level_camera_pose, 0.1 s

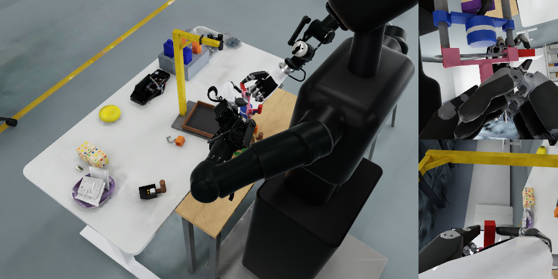R 126 901 980, -99 -6 -10, -7 100 3, 19, tips -15 124 191, -16 171 200, -26 128 150, -48 134 143, -69 139 137. L 121 852 876, 77 35 54, -53 -13 84, 25, tips 58 132 192, 60 180 201, 60 135 146, 80 139 136, 101 145 128. Camera 1143, 0 78 62, 100 0 0
R532725495401494490493600503019t500500500i500500500m500500500r500500500l500500500 L530713469577535554447487584025t500500500i500500500m500500500r500500500l500500500

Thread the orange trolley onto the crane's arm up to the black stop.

R532725495401494490493600504024t500501500i500499500 L524714468574537556443490582031t500501500
